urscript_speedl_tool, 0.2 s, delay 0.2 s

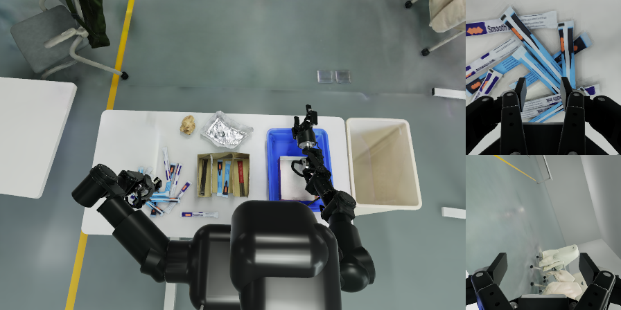R 295 1142 551, -2 14 99, 35 -92 14, 87. L -331 1246 211, 1 100 1, -66 1 -75, 43. Camera 1351, 0 95 30, 100 0 0

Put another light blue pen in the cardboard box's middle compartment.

speedl(in_tool([0.000, 0.000, 0.000, 0.00, 0.00, 0.00]), a=5) # right
rq_move(0) # right
speedl(in_tool([-0.007, 0.012, 0.003, -0.01, 0.01, -0.02]), a=5) # left
rq_move(129) # left
